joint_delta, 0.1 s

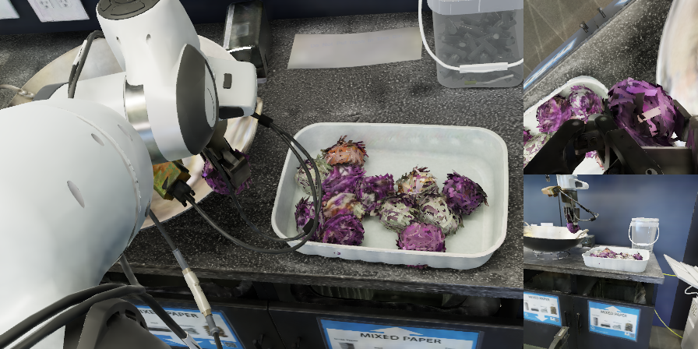R joints -8 18 18 -109 -9 134 52, 646 107 203, 13 3 -99, 60 79 10, 55. Camera 158 -196 873, 56 29 -78, 20 -96 -21

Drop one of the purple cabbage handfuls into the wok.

R554521521520495541562460
